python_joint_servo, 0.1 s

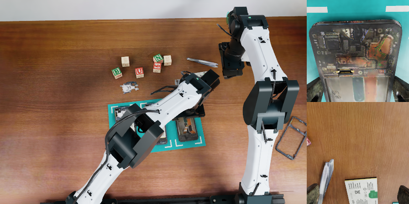R joints 0 140 130 -79 0 90, 477 -248 81, 0 0 -100, -100 -1 0, 82. L joints -48 139 112 -63 -1 -53, 316 -91 19, 0 0 -100, 10 -99 0, 70. Camera 37 46 907, 35 -3 -94, -3 -100 1
right.servo_j([-0.008, 2.444, 2.261, -1.375, 0.003, 1.564])
right.gripper.move(0.082)
left.servo_j([-0.835, 2.425, 1.961, -1.106, -0.021, -0.930])
left.gripper.move(0.070)

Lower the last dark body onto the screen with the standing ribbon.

right.gripper.move(0.081)
left.gripper.move(0.090)
